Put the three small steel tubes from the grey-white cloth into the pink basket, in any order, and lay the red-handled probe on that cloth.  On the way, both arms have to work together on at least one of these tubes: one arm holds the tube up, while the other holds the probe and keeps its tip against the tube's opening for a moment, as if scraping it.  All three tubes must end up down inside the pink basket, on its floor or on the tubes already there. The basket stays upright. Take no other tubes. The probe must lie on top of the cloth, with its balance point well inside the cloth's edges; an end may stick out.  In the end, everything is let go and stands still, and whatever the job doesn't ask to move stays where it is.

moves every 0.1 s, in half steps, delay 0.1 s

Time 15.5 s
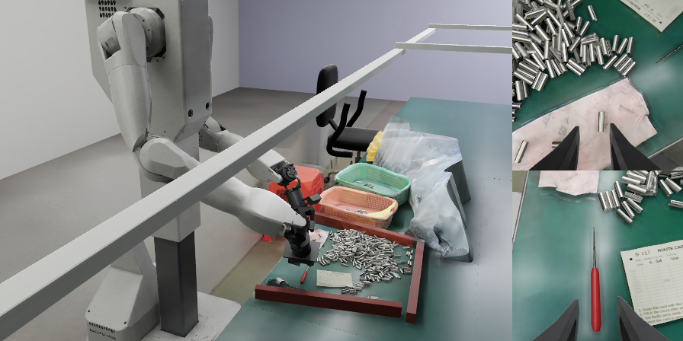C520 R538705598518583553595499469032e431618594 L547702646537581454422500437025e447641744 E500551

R500508500498492501500 L501514497499502503500
R502506499498494501500 L499514498
R504506498 L502510499
R503506501 L503510497
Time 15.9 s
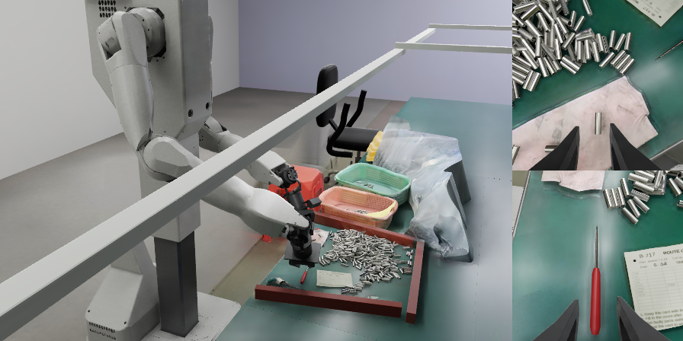C520 R538706598515584553596499473032e433618595 L546705645536581454421499438025e448641743 E500551

R502504504 L501508497
hold
hold
hold
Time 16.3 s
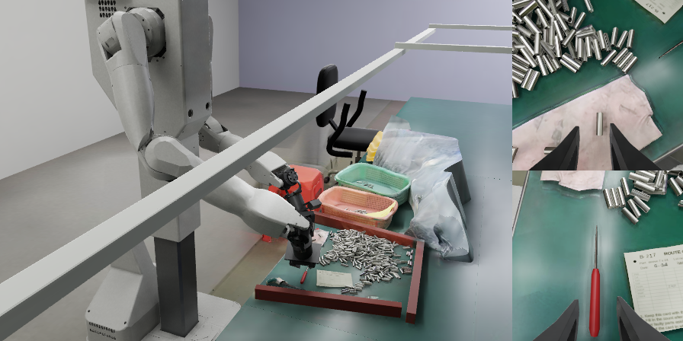C520 R538707598515584553596500474032e434618596 L547706646536581454421499438025e449641743 E500551

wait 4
L499506498
L498512496
L497510497
L497512499
L496512495
